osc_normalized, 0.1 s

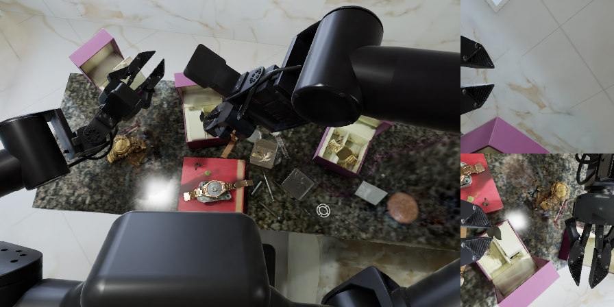R 357 16 175, 17 47 -87, 94 -34 0, 12. L 507 168 163, 92 -32 -23, -39 -73 -55, 21. Camera 113 -52 761, 29 4 -96, 9 -100 -1

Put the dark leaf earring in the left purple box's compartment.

[0.000, 0.000, 0.000, 0.000, 0.000, 0.000, 0.88, -0.069, -0.029, 0.051, -0.007, 0.060, -0.112, 0.58]
